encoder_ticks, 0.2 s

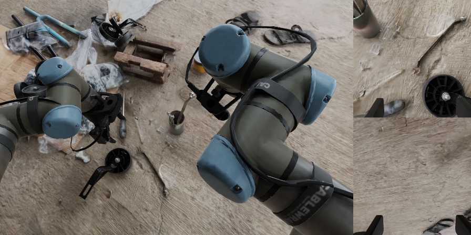R joints -40 -78 -99 -100 61 -77, 442 -183 370, 30 -36 -88, 77 64 0, 88. L joints -77 -87 -118 -75 75 119, 427 202 168, -11 -31 -94, -97 25 3, 87. Camera 108 7 895, 45 -1 -89, -2 -100 0
1598,1158,924,913,2744,1166,88,1177,1055,710,1199,2900,3400,87

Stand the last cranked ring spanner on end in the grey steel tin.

1598,1158,924,913,2744,1166,88,1120,990,698,1215,2903,3545,88
